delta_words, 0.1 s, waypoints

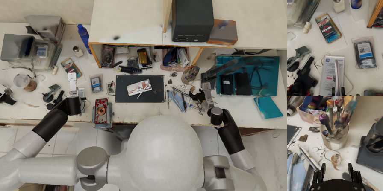R 338 1123 386, -19 62 76, 97 -1 25, 58. L -385 1064 319, -24 88 40, 97 17 20, 15. Camera 1168, 0 95 31, 100 0 0

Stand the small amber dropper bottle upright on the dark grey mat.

R away 4 tipaway 0 close 2 L left 50 down 70 away 10 tipaway 3 ccw 22 tipleft 2 close 15
